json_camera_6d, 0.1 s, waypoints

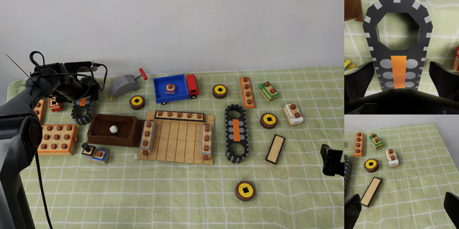R 378 80 528, 13 -31 94, 99 8 -12, 100. L -307 -57 875, 5 22 97, -100 5 4, 89. Camera 711, -5 -54 -84
{"right": {"position": [0.378, 0.080, 0.528], "rotation": [0.036, -0.949, -0.315, 0.990, 0.076, -0.115], "gripper": 0.100}, "left": {"position": [-0.307, -0.057, 0.875], "rotation": [0.038, 0.975, -0.220, -0.998, 0.047, 0.038], "gripper": 0.089}}

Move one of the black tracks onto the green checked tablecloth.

{"right": {"position": [0.378, 0.080, 0.528], "rotation": [0.027, -0.947, -0.321, 0.991, 0.068, -0.119], "gripper": 0.100}, "left": {"position": [-0.304, -0.060, 0.875], "rotation": [0.018, 0.977, -0.211, -0.998, 0.030, 0.051], "gripper": 0.089}}
